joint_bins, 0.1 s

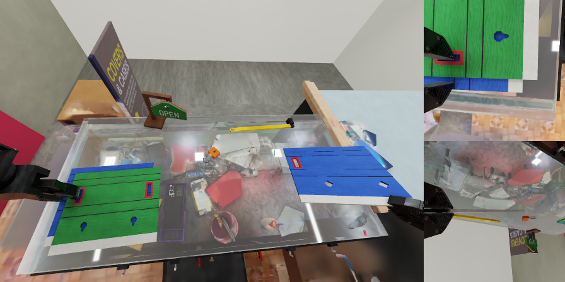R joints -37 -130 98 -114 43 -31 -57, 180 -429 309, 72 57 -40, 36 19 91, 5. L joints -69 91 -80 -115 -33 -59 -61, 270 382 196, 1 0 -100, -4 100 0, 34. Camera 164 26 656, 50 -10 -86, -8 -99 7

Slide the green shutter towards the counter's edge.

128 128 128 128 128 128 128 0 128 128 128 128 128 128 128 85
